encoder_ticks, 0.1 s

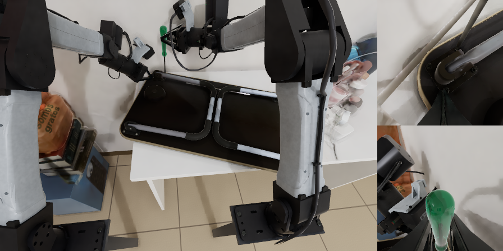R joints 11 131 94 17 -52 -13, 556 -9 168, 43 88 -21, 90 -44 -4, 22. L joints -10 137 99 -20 32 31, 536 68 23, 36 -60 -72, -79 -60 11, 0. Camera -20 -10 460, 57 -10 -82, -11 -99 5
2171,3534,3113,2246,1460,1897,22,1939,3605,3173,1825,2410,2401,0

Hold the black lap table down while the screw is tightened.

2200,3484,3015,2331,1638,1962,0,1939,3615,3167,1813,2403,2398,0
